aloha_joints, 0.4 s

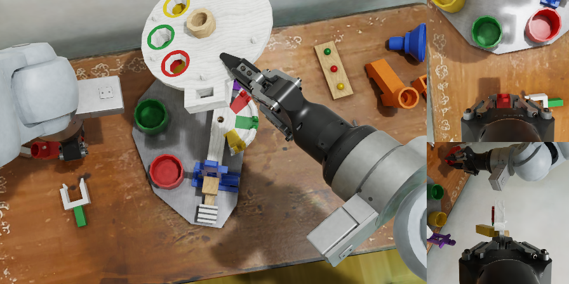R joints 17 28 -64 123 -13 -16 -14, 530 -12 316, 68 64 -35, 18 31 93, 8. L joints -53 -75 134 -89 -82 25 28, 497 227 48, 2 9 -100, -98 -19 -4, 25. Camera 308 -7 864, 23 2 -97, 0 -100 -2
[-0.930, -1.318, 2.339, -1.550, -1.437, 0.444, 0.495, 0.24, 0.302, 0.494, -1.115, 2.149, -0.223, -0.287, -0.247, 0.08]

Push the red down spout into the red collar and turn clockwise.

[-1.009, -1.303, 2.347, -1.678, -1.267, 0.380, 0.418, 0.00, 0.274, 0.671, -1.041, 2.139, -0.264, -0.427, -0.382, 0.00]
